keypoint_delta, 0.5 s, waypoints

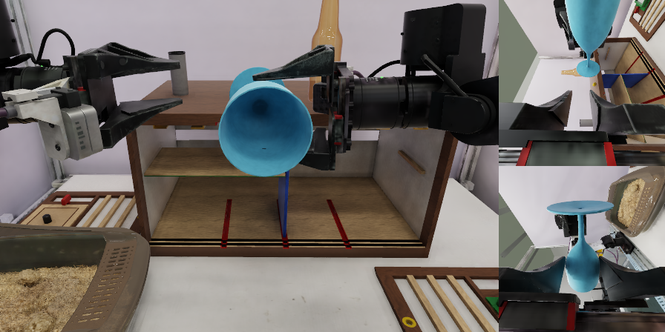R 20 96 363, -99 6 14, 6 100 -1, 73. L -96 72 413, 99 -1 16, 0 100 3, 40. Camera 425, 0 40 92, 100 0 0

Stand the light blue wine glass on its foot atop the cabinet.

R491490498503498487492472489 L507504505502497481503506484
